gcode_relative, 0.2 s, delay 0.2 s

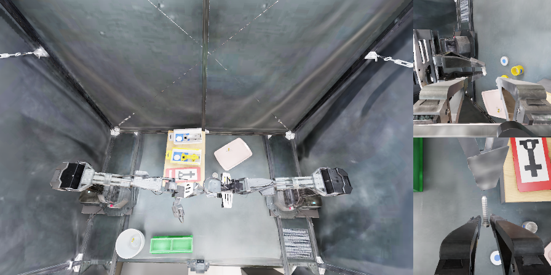R -3 -54 207, 0 60 -80, 100 -1 0, 9. L -5 -2 240, -1 -81 -59, 0 59 -81, 43. Camera -164 1 1135, 44 -2 -90, 1 -100 3

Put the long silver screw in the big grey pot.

T1 G91 G1 X0.0 Y0.0 Z0.0 A0.0 B0.0 C0.0 S0.0
T2 G91 G1 X0.1 Y-5.5 Z-4.5 A0.0 B0.0 C0.0 S43.6
